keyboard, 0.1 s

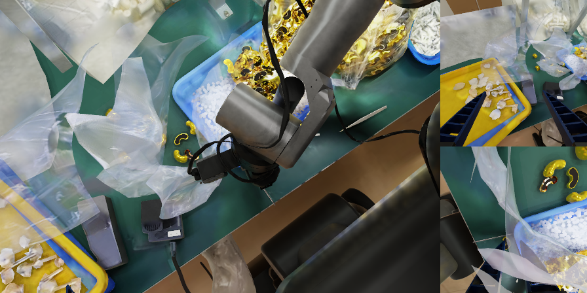R 61 845 143, -4 100 -1, -36 0 93, 26. L -267 654 -99, -22 57 79, 96 -2 28, 102. Camera 895, 0 98 20, 100 0 0

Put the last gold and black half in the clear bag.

R> d5 r1 s1 l1
